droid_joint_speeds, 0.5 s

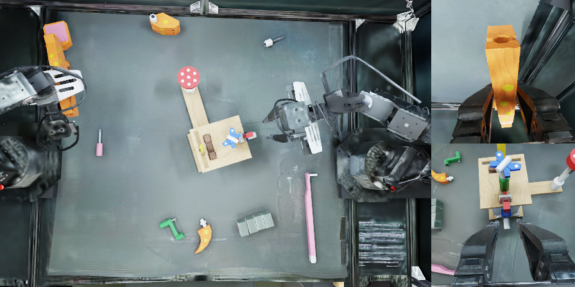R joints -35 -22 48 51 44 -79, 80 -148 166, -20 67 -71, 97 25 -3, 25. L joints 43 -21 53 16 53 108, 194 340 86, 23 9 -97, -26 97 3, 22. Camera 10 10 846, 5 -6 -100, 1 -100 6

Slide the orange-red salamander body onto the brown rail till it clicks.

[0.00, 0.00, 0.00, 0.00, 0.00, 0.00, 0.59, 0.00, 0.00, 0.00, 0.00, 0.00, 0.00, 1.00]
